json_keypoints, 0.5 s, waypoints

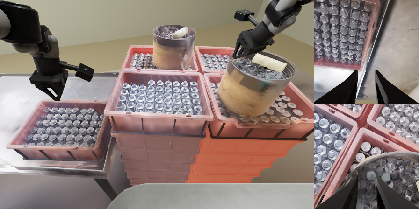R 585 -231 1156, 42 21 -89, 43 -90 -1, 23. L 423 371 1110, -5 21 -98, -98 -18 1, 23. Base. Camera 65 62 1432, 70 0 -71, 0 -100 0
{"right": {"points": [535.0, -255.7, 1262.6, 575.8, -211.6, 1156.5, 594.3, -250.5, 1156.2]}, "left": {"points": [428.6, 345.9, 1227.1, 402.0, 366.8, 1110.0, 444.3, 374.4, 1109.6]}, "base": [0.0, 0.0, 0.000]}

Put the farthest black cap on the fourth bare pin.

{"right": {"points": [533.4, -258.7, 1263.0, 574.6, -216.2, 1156.4, 592.7, -255.0, 1156.5]}, "left": {"points": [428.7, 345.7, 1226.9, 402.3, 366.6, 1109.8, 444.5, 374.1, 1109.4]}}
